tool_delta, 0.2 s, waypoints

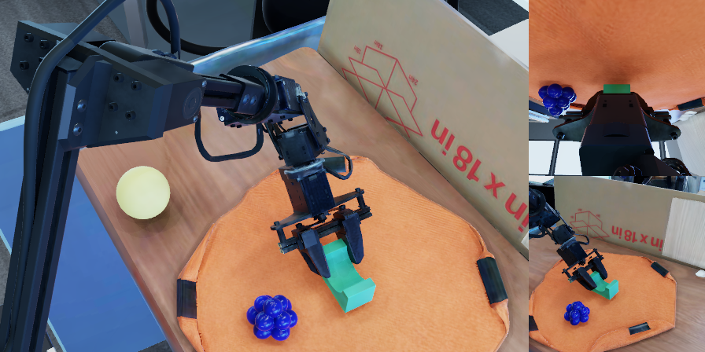R 69 553 346, 32 71 -63, 89 1 46, 30. Camera 580, 0 78 63, 100 0 0

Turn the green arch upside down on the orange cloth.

R503500503501499499488
